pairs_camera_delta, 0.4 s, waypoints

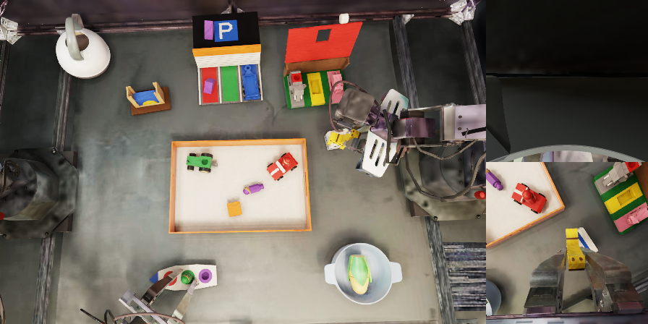R 214 -47 628, -33 1 95, 38 -91 14, 18. L -122 247 656, 60 -68 42, -79 -60 15, 31. Camera 725, -2 -22 -98

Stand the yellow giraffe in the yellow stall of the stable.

R: position x=-26 y=-69 z=+10 rotation rx=+3.8 ry=+10.7 rz=+24.5 grip=-14 | L: position x=+0 y=+0 z=+0 rotation rx=-0.1 ry=+0.1 rz=+0.0 grip=+1
